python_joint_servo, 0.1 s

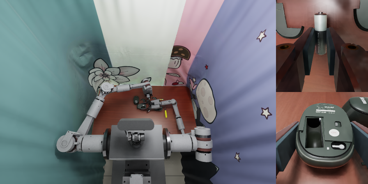R joints 111 -80 -103 -71 80 82 -87, 408 -40 24, 0 91 -40, 100 0 0, 57. L joints -6 113 -160 53 68 67 108, 508 -117 37, -1 -15 -99, -1 99 -15, 13. Camera -102 -19 1346, 46 1 -89, 0 -100 -1
right.servo_j([1.941, -1.393, -1.798, -1.239, 1.396, 1.431, -1.514])
right.gripper.move(0.057)
left.servo_j([-0.107, 1.965, -2.787, 0.930, 1.188, 1.174, 1.882])
left.gripper.move(0.013)

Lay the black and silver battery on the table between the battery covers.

right.gripper.move(0.017)
left.servo_j([-0.107, 1.991, -2.733, 0.907, 1.154, 1.151, 1.895])
left.gripper.move(0.000)
